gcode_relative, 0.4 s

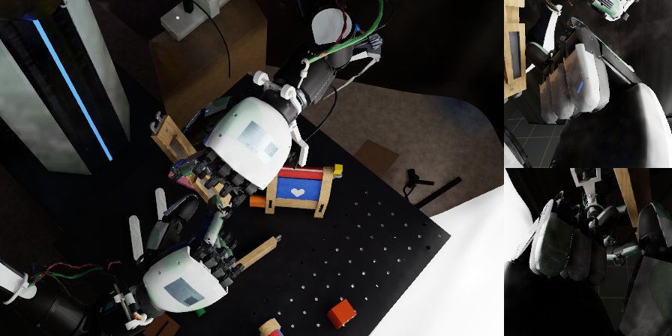R 420 -57 209, -62 73 28, -75 -45 -49, 22, tips 38 96 69, 39 48 74, 23 75 5, 40 72 -8, 55 70 -19. L 374 -36 273, -77 -46 -43, 43 -88 18, 34, tips 17 -102 82, 17 -42 83, 14 -73 18, 31 -73 7, 48 -74 -3. Camera 647 -201 913, -28 30 -91, 73 68 0

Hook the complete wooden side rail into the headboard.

T1 G91 G1 X-8.3 Y9.9 Z4.0 A0.1 B-0.1 C0.1 S28.1
T2 G91 G1 X0.0 Y0.0 Z0.0 A0.0 B0.0 C0.0 S0.0
